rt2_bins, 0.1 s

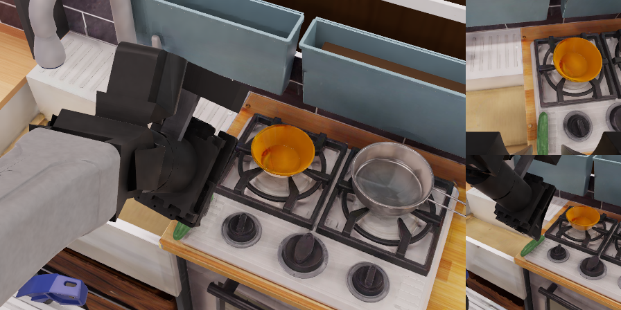R 253 23 55, 60 -7 -80, -11 -99 1, 36. Camera -44 -174 613, 54 26 -80, 43 -90 0

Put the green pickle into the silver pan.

0 129 128 121 128 128 127 131
